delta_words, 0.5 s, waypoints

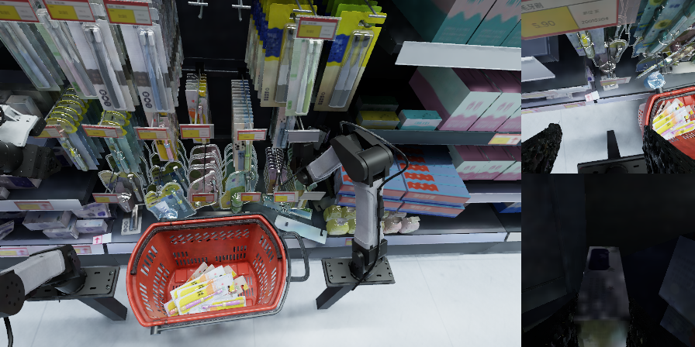R 293 742 745, 53 15 83, 85 -5 -53, 32. L -446 540 404, 6 86 51, 100 -1 -9, 65. Camera 804, 8 79 61, 100 -9 0

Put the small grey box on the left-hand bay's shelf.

R left 76 up 53 near 184 tipnear 5 ccw 34 tipleft 3 close 11 L right 130 down 36 near 1 tipaway 17 cw 35 tipright 8 close 1
